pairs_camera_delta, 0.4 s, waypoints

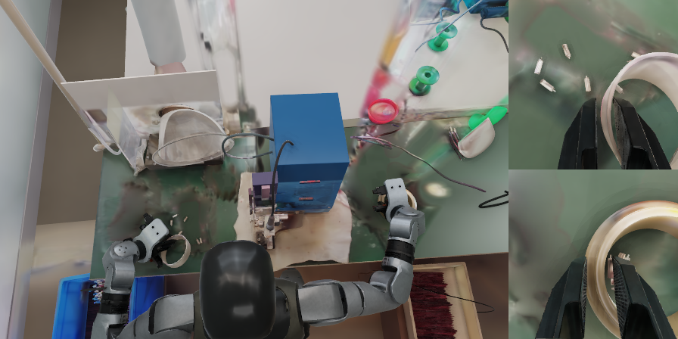R 365 98 1053, -5 -16 99, 99 -15 2, 17. L -221 187 1001, 54 -8 84, 64 69 -34, 11. Camera 1050, -2 -34 -94

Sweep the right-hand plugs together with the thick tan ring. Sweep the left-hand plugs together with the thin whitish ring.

R: position x=+0 y=+0 z=+0 rotation rx=+0.2 ry=+0.7 rz=-0.4 grip=-17 | L: position x=-22 y=-1 z=-5 rotation rx=+1.6 ry=+0.7 rz=+0.8 grip=-11
